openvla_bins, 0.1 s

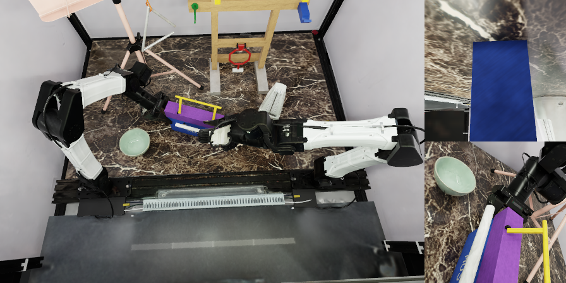R -16 -43 707, -83 -19 53, 4 -96 -28, 29. L -158 -97 904, 71 47 53, 31 -88 36, 41. Camera 878, -1 -38 -92

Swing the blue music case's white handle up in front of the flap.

124 130 130 119 134 136 79 128 128 128 128 128 128 0
